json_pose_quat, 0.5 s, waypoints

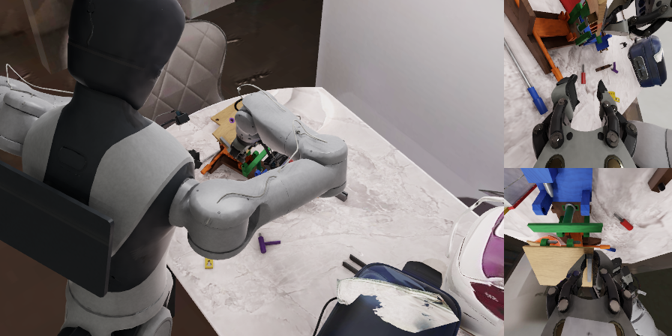R 473 3 126, 18 33 -93, -98 15 -14, 11. L 402 104 99, 31 -84 -45, -52 -55 65, 33. Camera -613 -669 1398, 60 35 -72, 50 -87 0
{"right": {"position": [0.473, 0.003, 0.126], "rotation": [0.181, -0.651, 0.735, 0.064], "gripper": 0.011}, "left": {"position": [0.402, 0.104, 0.099], "rotation": [0.446, 0.836, -0.165, 0.274], "gripper": 0.033}}

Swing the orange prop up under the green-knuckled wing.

{"right": {"position": [0.475, 0.002, 0.127], "rotation": [0.182, -0.650, 0.735, 0.063], "gripper": 0.000}, "left": {"position": [0.428, 0.138, 0.063], "rotation": [0.392, 0.904, -0.046, 0.164]}}
